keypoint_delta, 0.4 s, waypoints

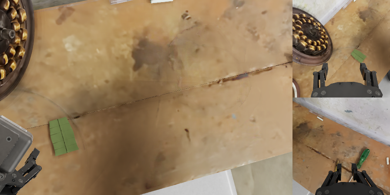R 491 665 208, -52 69 51, 69 -1 72, 22. L -52 690 50, 31 72 62, 84 11 -54, 68. Camera 867, 18 97 16, 98 -18 0

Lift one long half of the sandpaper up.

R456496503502514474497515479 L503510532502522417562523464
